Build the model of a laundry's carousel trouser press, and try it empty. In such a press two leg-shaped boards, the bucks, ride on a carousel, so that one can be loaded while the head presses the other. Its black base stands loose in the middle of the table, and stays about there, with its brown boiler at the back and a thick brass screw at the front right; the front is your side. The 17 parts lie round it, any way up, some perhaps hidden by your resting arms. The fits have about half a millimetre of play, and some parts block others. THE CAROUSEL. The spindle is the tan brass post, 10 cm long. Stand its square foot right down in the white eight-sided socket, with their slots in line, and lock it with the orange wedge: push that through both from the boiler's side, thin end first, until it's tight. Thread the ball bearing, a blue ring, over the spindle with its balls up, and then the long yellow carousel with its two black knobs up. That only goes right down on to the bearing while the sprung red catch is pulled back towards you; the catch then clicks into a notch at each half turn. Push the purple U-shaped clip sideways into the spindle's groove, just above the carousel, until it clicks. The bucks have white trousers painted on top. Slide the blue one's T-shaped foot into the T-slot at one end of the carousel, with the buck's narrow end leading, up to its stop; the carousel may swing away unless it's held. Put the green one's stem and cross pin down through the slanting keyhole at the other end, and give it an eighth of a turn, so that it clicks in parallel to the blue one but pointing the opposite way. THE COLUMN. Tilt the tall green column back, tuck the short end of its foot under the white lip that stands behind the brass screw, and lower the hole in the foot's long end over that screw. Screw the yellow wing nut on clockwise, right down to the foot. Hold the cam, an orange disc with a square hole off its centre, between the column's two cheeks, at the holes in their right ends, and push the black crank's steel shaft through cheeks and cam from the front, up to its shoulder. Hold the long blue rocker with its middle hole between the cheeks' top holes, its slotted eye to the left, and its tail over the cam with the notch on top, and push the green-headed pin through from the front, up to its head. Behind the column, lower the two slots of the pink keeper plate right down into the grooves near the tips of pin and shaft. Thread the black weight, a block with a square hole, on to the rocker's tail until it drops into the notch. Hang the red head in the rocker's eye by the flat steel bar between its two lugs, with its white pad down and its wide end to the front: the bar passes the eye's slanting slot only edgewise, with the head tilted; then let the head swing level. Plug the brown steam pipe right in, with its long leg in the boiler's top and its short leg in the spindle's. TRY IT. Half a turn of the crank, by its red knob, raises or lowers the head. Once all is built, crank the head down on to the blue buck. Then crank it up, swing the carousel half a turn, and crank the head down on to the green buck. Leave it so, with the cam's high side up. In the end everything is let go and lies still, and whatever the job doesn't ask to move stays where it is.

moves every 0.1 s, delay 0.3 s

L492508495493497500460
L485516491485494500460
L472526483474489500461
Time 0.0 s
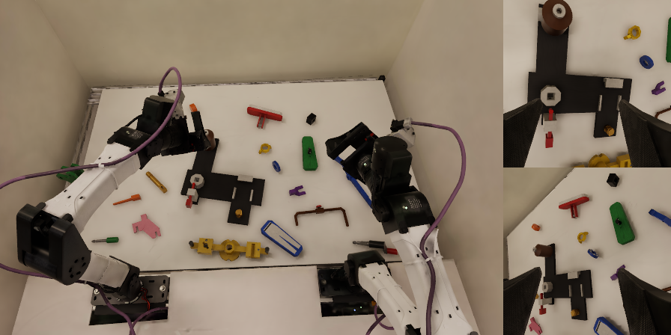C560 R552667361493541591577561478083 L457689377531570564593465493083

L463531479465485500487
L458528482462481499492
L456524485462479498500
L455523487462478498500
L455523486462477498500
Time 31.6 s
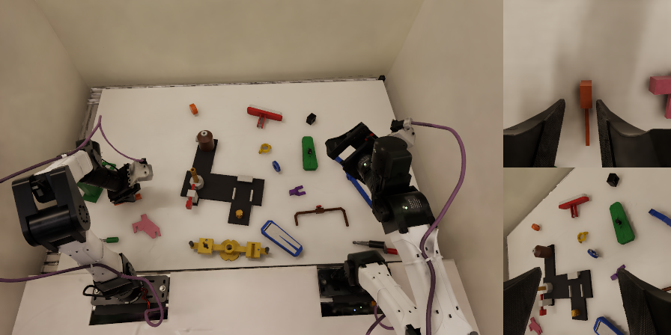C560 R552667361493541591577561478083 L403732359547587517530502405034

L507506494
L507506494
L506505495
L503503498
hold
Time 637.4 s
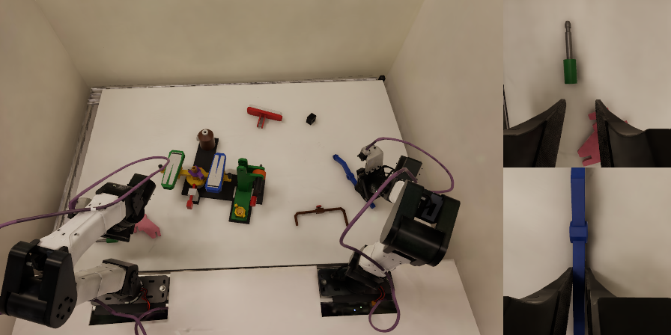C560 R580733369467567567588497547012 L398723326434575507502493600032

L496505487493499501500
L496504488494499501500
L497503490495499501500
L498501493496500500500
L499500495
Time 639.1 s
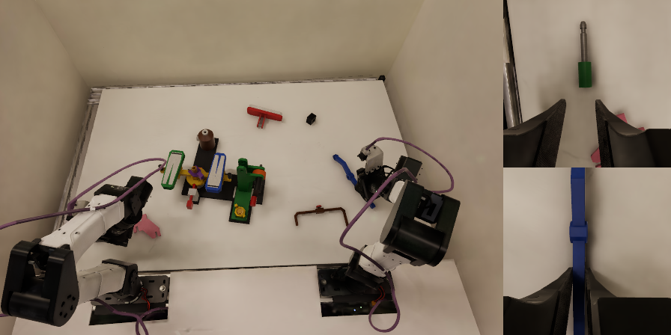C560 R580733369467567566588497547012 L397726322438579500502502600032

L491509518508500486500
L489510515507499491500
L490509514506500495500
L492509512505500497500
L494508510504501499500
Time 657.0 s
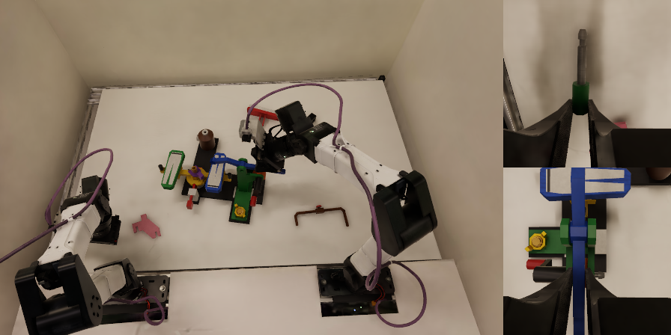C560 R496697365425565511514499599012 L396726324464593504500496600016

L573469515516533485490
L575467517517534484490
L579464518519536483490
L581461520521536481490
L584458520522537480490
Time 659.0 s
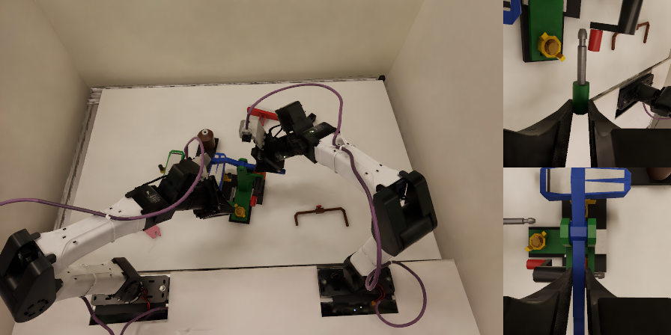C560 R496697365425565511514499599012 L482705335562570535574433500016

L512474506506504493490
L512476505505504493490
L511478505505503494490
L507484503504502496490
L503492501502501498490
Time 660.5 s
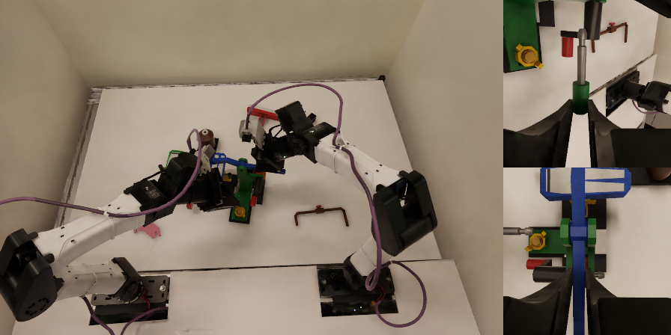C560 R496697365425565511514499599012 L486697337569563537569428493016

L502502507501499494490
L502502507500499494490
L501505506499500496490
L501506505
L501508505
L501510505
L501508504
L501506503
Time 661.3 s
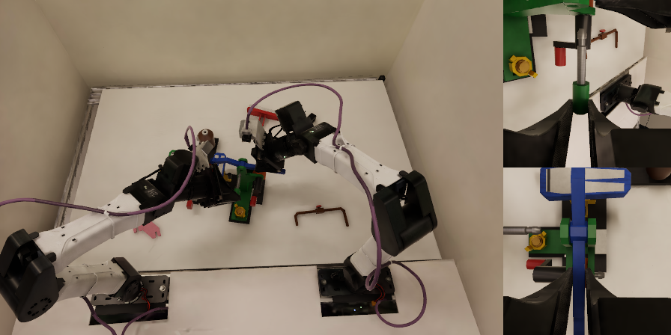C560 R496697365425565511514499599012 L486696340572558539565425492016

L501504503
L501503503
L501503503
L501503503
L502503502
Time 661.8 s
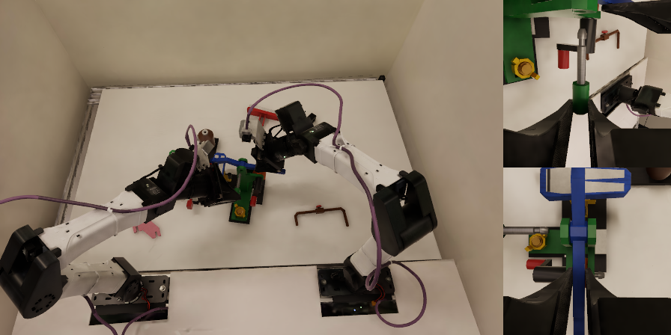C560 R496697365425565511514499599012 L486697341572559538565425493015

L502502502
L501502502
hold
hold
hold
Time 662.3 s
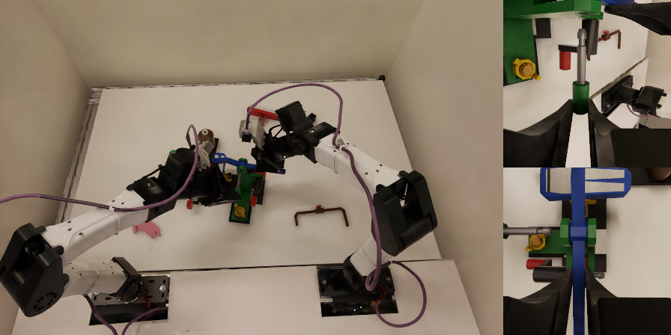C560 R496697365425565511514499599012 L486698341571559537566425494015

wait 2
L500499501
L500500503
L501499504
L501499504
L501499503
L501499503
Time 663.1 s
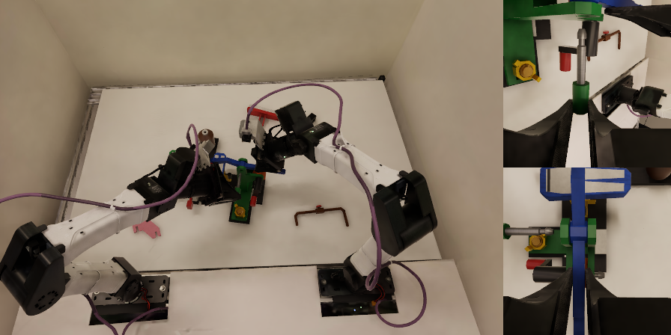C560 R496697365425565511514499599012 L486698342572559537566425494015

L500499502
L500499502
hold
hold
hold
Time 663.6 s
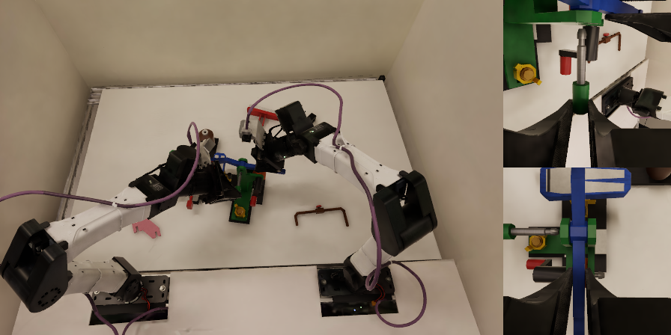C560 R496697365425565511514499599012 L486698343572559537566425494015

hold
L501499501
L501499502
L501500503
L500500503
L500500505
L500499507501500500490
L501499506
L500499506502499500490
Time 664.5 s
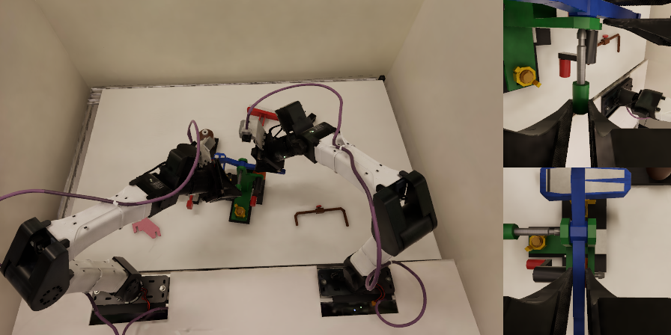C560 R496697365425565511514499599012 L487698344572559537565425494015

L500498507
L500498506
L500498506
L499498504
L499498504
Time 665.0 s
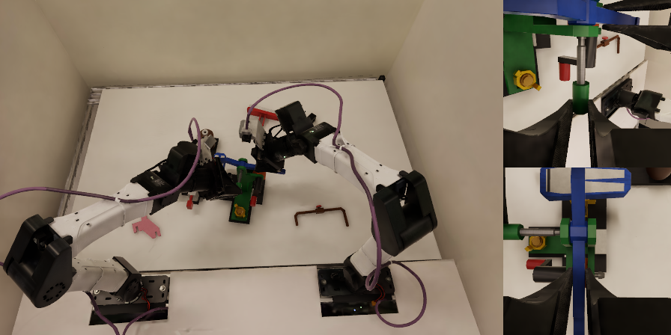C560 R496697365425565511514499599012 L487698346572559537565425493015

L499498503
L499498503
L499498503
L499498503
L499498503
L499498503
L499498503
L499498502
L500498502
L500498502
L500498502
L500498502
L500498502
L500498502
L500498502
L500498502
L500498502
L500498502
L500498501
L500498501
L500498501
L501499502
L502500503501498500490
L502501506502499500490
L502501509
L502501511503500500490
L502501513502501499490
L501501512500502499490
L501500511
L502500510499501499490
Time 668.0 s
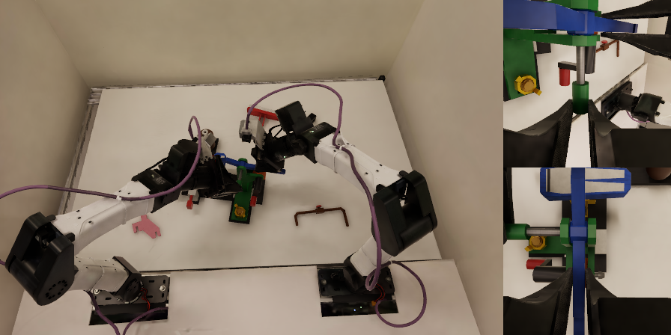C560 R496697365425565511514499599012 L487698348572558538565425492016

L502500510499500499490
L503499509
L503500509500499500490
L504500509501499500490
L504501508
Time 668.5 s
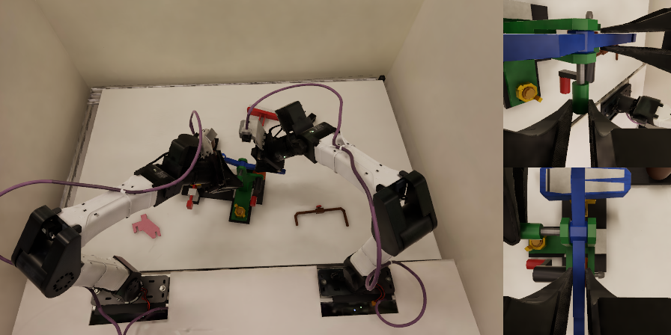C560 R496697365425565511514499599012 L488698351572558537565424492016

L500500500500500500490
hold
hold
hold
L502501502502497499490
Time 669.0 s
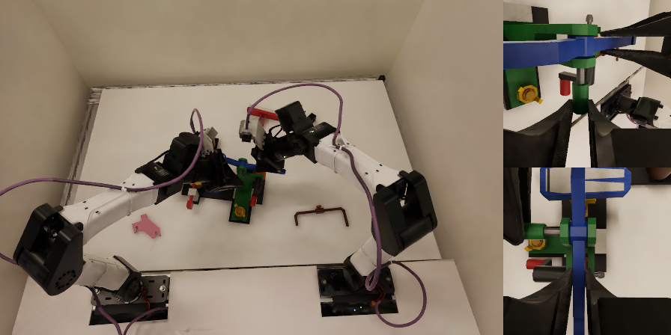C560 R496697365425565511514499599012 L488697351572559537565425493016

L504502503505493498490
L504502506505494498490
L503502509506495498490
L502502509504497498490
L502501511504497498490
L502499514504496497490
L502498516505496497490
L501497517505496497490
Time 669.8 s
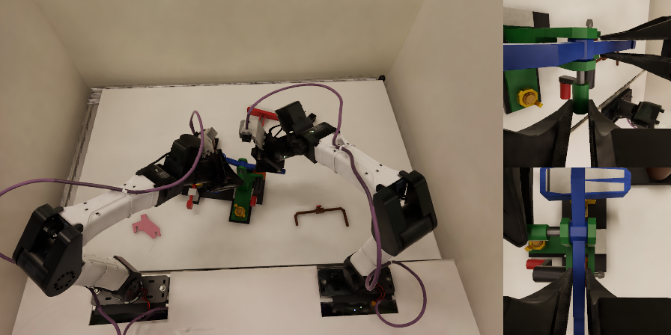C560 R496697365425565511514499599012 L488698352571558541566425492016

L501496519505495497490
L501494522505495497490
L501494522505494497490
L501494521505495497490
L500494517504495498490
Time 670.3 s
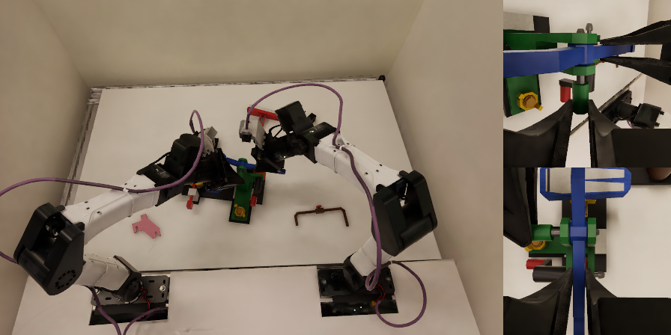C560 R496697365425565511514499599012 L488698354571557542565425492016

L500494514504496498490
L500494514504496498490
L500494513504496498490
L500494513504496498490
L500494513503496498490
L500494513504496498490
L500494511503497498490
L500494511503497499490
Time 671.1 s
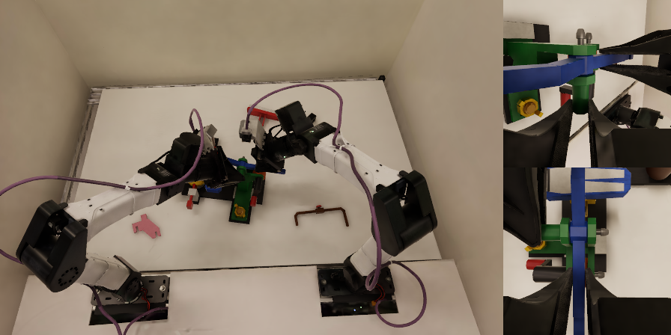C560 R496697365425565511514499599012 L489698356571555543564424492016

L500494511503497499490
L500497506502498499490
L500500500500500500490
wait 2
R500500500500500500516 L500500501500500500514
R501500500500500500516 L500500501500500500512
R504497500500500500515 L496497499500500500511
R508494499 L495504483495504501500
R514488497 L490503474494505502500
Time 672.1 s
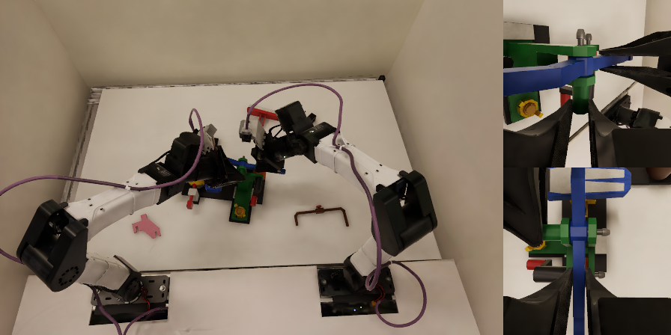C560 R496697365425565511514499599026 L488695360569552549564424491027

R520482496 L484498470493505502500
R522477496 L483501465492506503500
R519473495 L483511461489508505500
R513473496503499502500 L488523460486509506500
R509476496503499502500 L491530461485510507500
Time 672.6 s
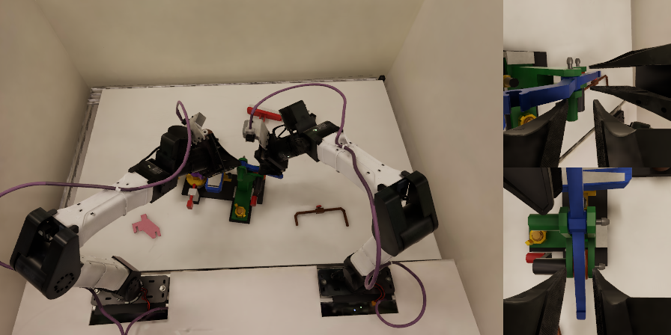C560 R501698364426567510515502599027 L484686362569545557561422488027

R506481497502499501500 L496534462484511507500
R503483499 L498535463484511507500
R502484500503499502500 L500534464485511506500
R501485501503499502500 L500533464485511506500
R501486501503499502500 L500532465486510505500
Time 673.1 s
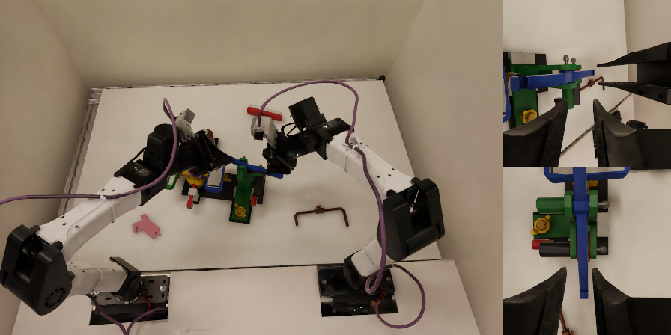C560 R504694363426567510515502599027 L480683361568545558562422488027

R502486501503500502500 L500532465486510505500
R501487501 L500530467486509505500
R501489500 L500526472488508505500
R500493500 L501518479491506504500
L501512486494504502500
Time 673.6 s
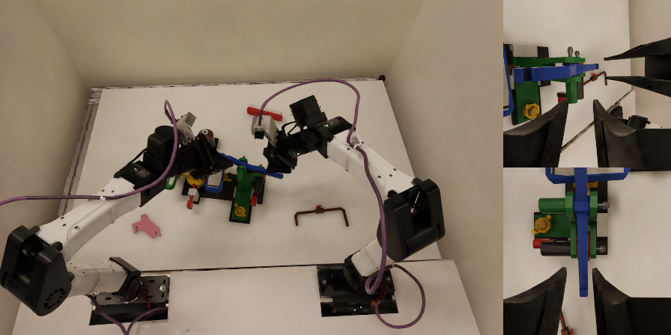C560 R505692363425566511515500599027 L480687358569549553563423490027

R500502500 L501508491496502502500
R500503501 L500504497
R500503501
R500503501 L500498502
R500503501 L500498503
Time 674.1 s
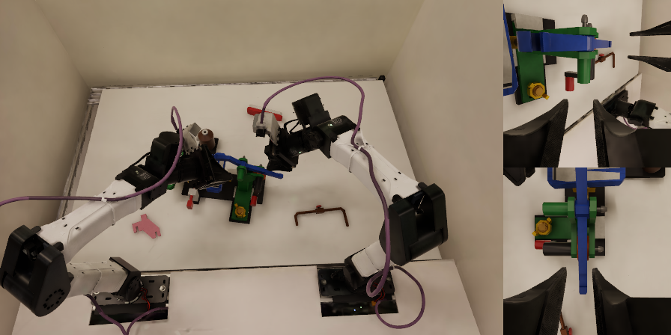C560 R504689363425565512514499599027 L480692352570555545564424493027

R500503501 L500498503
R500503501 L500498503
R500503501 L500498503
R500502501 L500498503
R500503500 L500498503
R500502500 L500498503
R500502500 L500498503
R500502500 L500498502
R500502500 L501498502
L501498502
L501498502
L501498501
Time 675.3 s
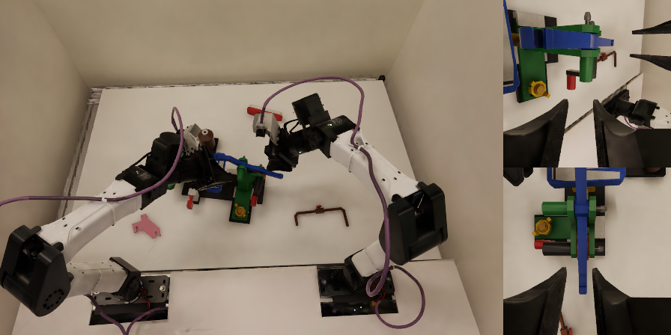C560 R505690363425565512514499599027 L480692352570556545565424493027

L490507496496501504500
L478516490491502509500
L458528479484503517500
L441535471477504523500
L431535472475502525500
L428531473475501525500
L428530476475500524500
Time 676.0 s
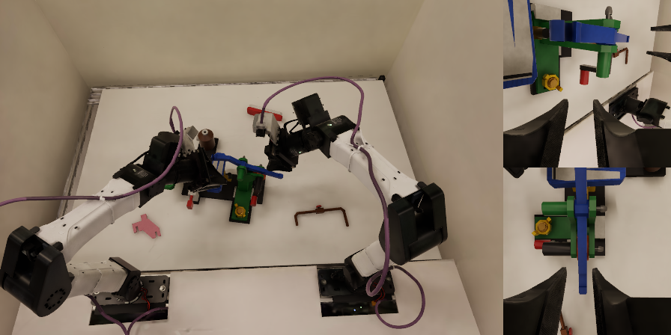C560 R505690363425565512514499599027 L471697350563567540573432499027

L427529477474500524500
L426528478474499525500
L426527479474498525500
L427526479475497524500
L428525479475497523500
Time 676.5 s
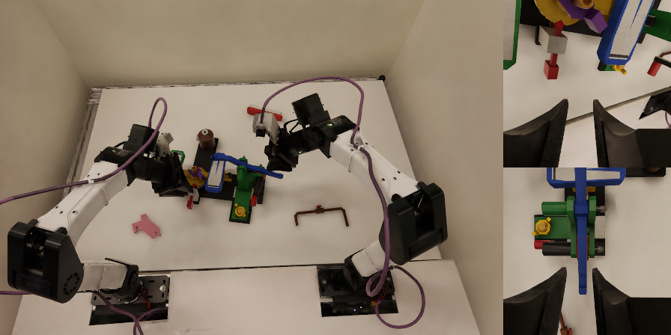C560 R504690363425565512514499599027 L446706348539589523588457518027

L436523483477496520500
L443521486480496517500
L456520486483496512500
L466519484485497509500
L478515482487498505500
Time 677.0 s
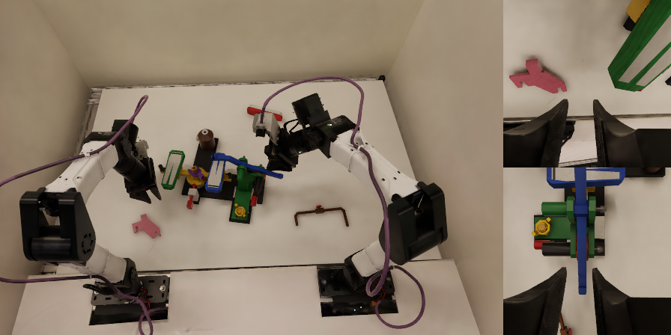C560 R504690363425565512514499599027 L421716348514599503594486531027

L487512480488499503500
L493507481490499501500
L495504481491499501500
L496503482492498500500
L497503482492498500500
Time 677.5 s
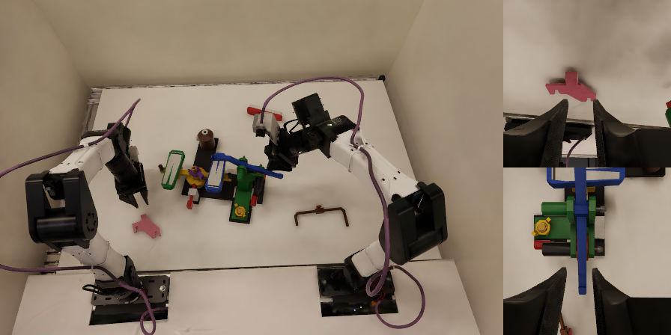C560 R504690363425565512514499599027 L413722347507600494594496534027

L497503482492498500500
L497503482492498500500
L498503483492499500500
L499502485493499500500
L500501488495500500500
L501499493
L501499497
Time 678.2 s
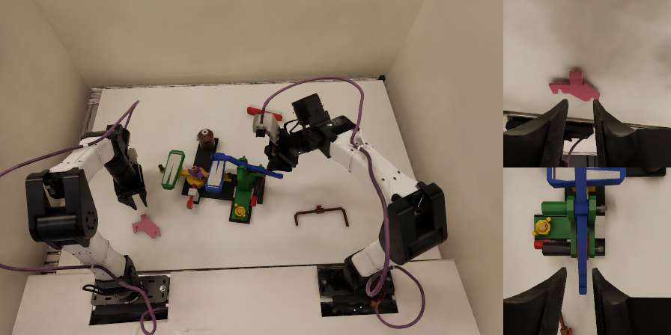C560 R505690363425565512514499599027 L413723345506599490594497535027

hold
hold
hold
hold
hold
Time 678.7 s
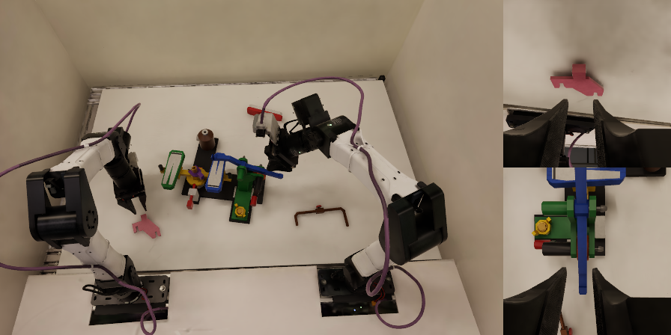C560 R505690363425565512514499599027 L413723343507599487594498535027

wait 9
L499505505502500500500
L499511508504500501500
L499518507504500501500
L500523504503500501500
L500524503
L500519503
L500517502
L501516498499499500500
L501516496497499500500
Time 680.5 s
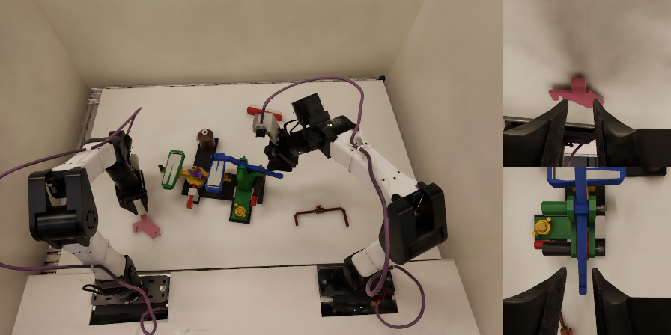C560 R505690363425565512514499599027 L412728344506599491594497535027

L501516494496499500500
L501513496497499500500
L501512494496499500500
L502512494496499500500
L502511494496499500500
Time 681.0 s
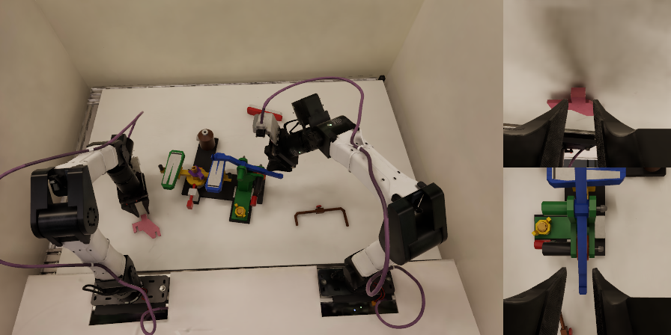C560 R505690363425565512514499599027 L412732343506599491594498535027

L501510494497499500500
L501508496
L501507497
L501506497
L501506497
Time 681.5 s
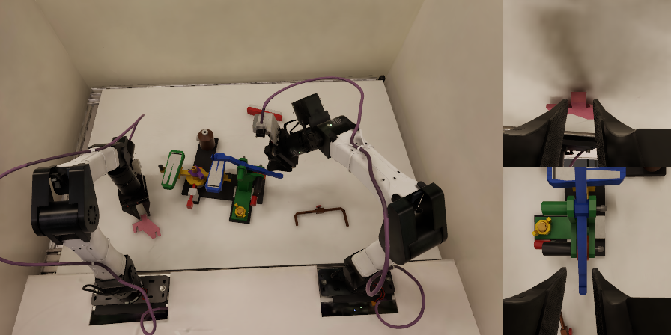C560 R505690363425565512514499599027 L412733342506599490594498535027

L501505497
L501504498
L501502499
hold
hold
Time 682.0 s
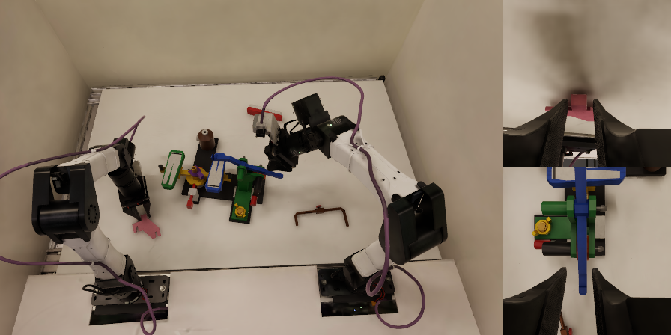C560 R505690363425565512514499599027 L413734342506599488593498536027

hold
hold
L500500500499500500478
L500500500499500500478
L500500500500500500486
L500500500500500500491
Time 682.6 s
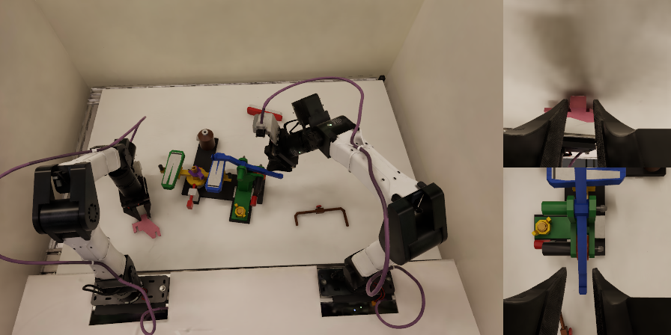C560 R505690363425565512514499599027 L413734342506599488593499536020

L500500500500500500491
L500500500500500500491
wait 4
R500501497499499499500 L498489496498500501490
R501502495498498499500 L496479493496500502490
R511500485495495498500 L481468509503501512490
R520496475492493497500 L466459529511503522490
R521474485496494504500 L457459551520505531490
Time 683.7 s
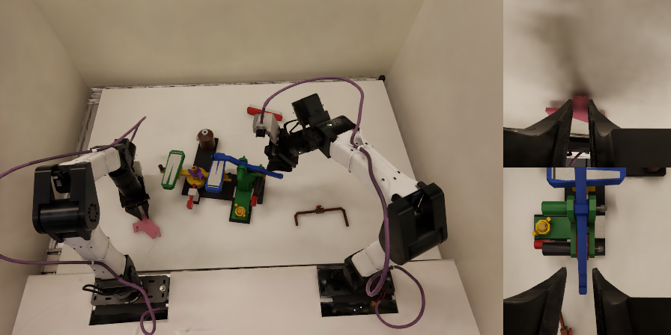C560 R505690363425565512514499599027 L413734340506599486593500536016

R516448498502497513500 L455464560522506537490
R506440518505499524500 L457465563523504539490
R498445528505501531500 L458463566525502541490
R496476526496500533500 L460455570527499541490
R495499526490500534500 L463448571529497541490
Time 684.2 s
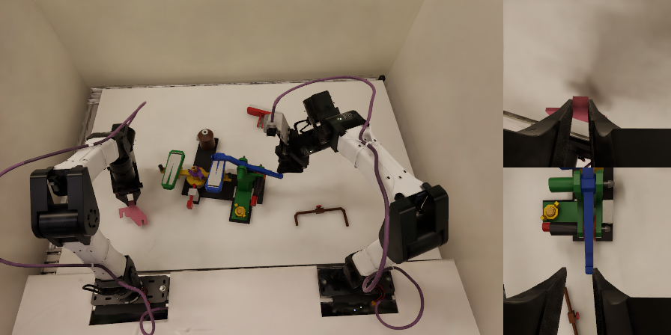C560 R512685363423563510515503599027 L402724353474597501592524531016

R499520519483499531500 L469439568531495541490
R504528512481499528500 L473431564533493540490
R506520507484499524500 L479424556535490539490
R507513503488500521500 L484418550537487538490
R505507500491499516500 L497424546536488529490
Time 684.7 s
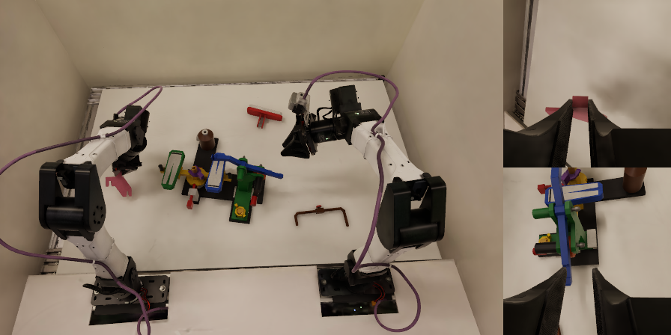C560 R516688373407536510518521596027 L392712375436572526575553540016

R504505498492499512500 L509432544535491520490
R501500498494498509500 L531447539532499508490
R499498497496498507500 L549459533528507501490
R498497496496498506500 L564468526525513495490
R498497496496498505500 L572471522523517491490
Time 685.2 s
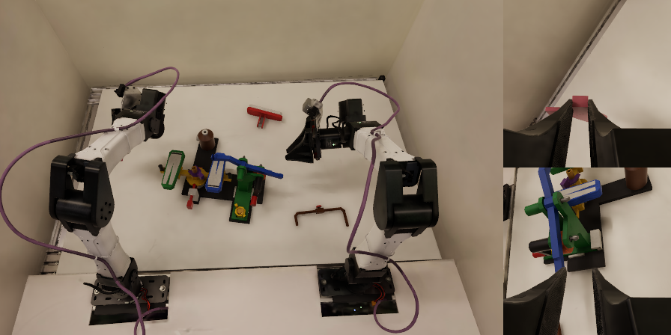C560 R519694375403523510517533593027 L394693391417539541556555562016

R499497496496498505500 L574471515522518488490
R499497496496499504500 L574471510521519485490
R499498496497499504500 L575470504520520483490
R499498497497499502500 L576470501519520482490
R500499498 L577470496517521481490
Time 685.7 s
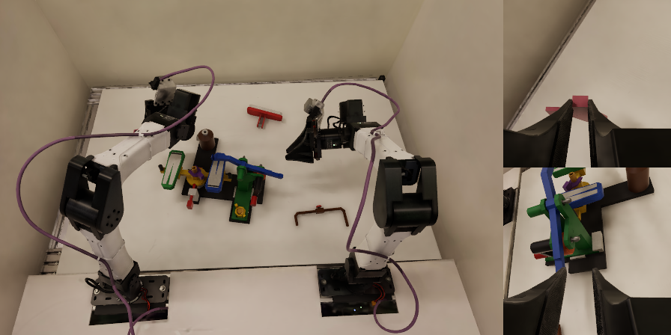C560 R519694375402520508515535592027 L423689398433534566574540554015

L577470493516521481490
L576469487515522481490
R500498502 L575467484514522480490
R500498502 L573465478513522479490
R500498503 L573463475513522478490
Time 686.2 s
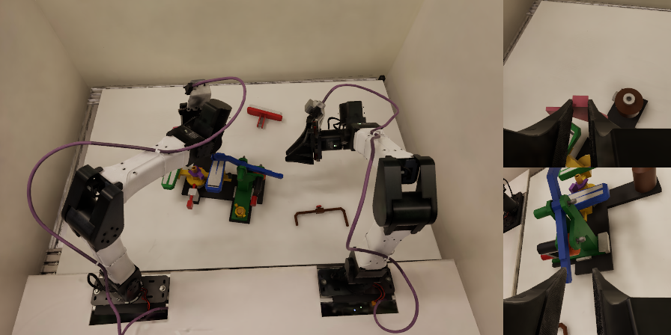C560 R519694374402519507514539591027 L454685395461533586592520534015

R500498503 L570462470512521479490
R500497503 L568463467510521479490
R500498503 L559464466509520483490
R500499502 L550467465507520487490
L534478473506515492490
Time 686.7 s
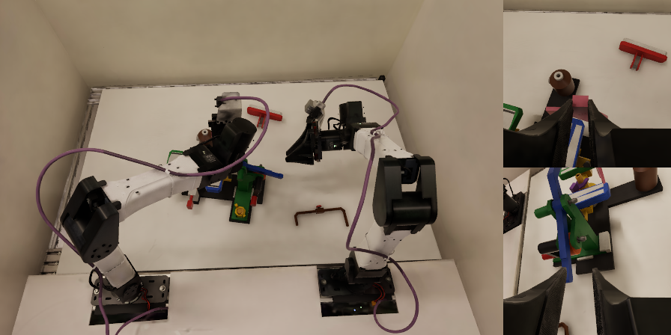C560 R519693374402519507514539591027 L483680383494530595600502506015

L523487481505511495490
L510496492504506497490
L503501497503503499490
L500494501503502497490
L501488502503501496490
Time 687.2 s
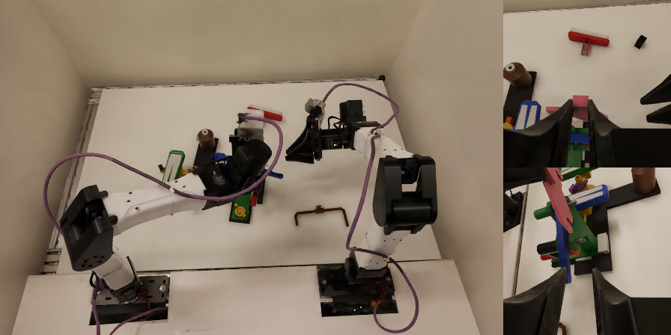C560 R519693374402519507514538592027 L497680372514529595599497487015

L502484504504501495490
L503483503504501495490
L502483504504501495490
L502483503504501495490
L502484503503501496490
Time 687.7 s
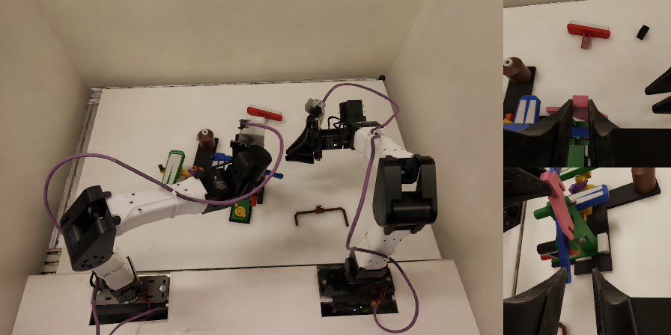C560 R519693374402519507514538592027 L497683371514530594599499486015

L500486502503500497490
L499489501502500498490
L499492501
L499496501
hold
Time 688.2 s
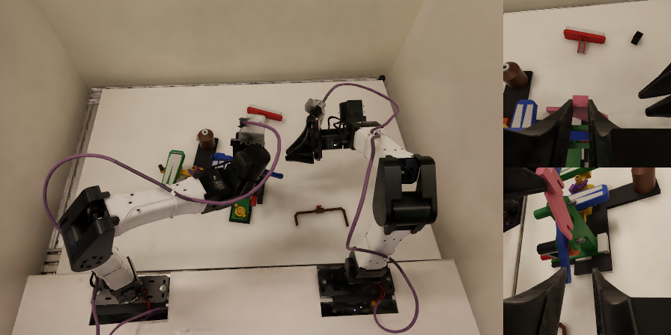C560 R519693374402519507514538592027 L498679372516527595599496484015

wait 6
L499504501
L499507500
L499511500
L498514500499499502490
L498515500
L498516499
L497517499
